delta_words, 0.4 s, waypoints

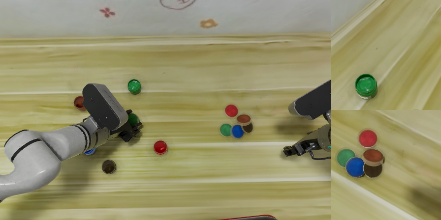R 316 791 111, -5 100 8, 86 0 52, 64. L -84 817 170, 41 84 36, 61 3 -79, 35. Camera 863, 0 97 23, 100 0 0

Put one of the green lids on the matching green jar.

R right 0 tipaway 0 L right 11 down 4 away 9 tipnear 9 cw 1 tipleft 13 close 7
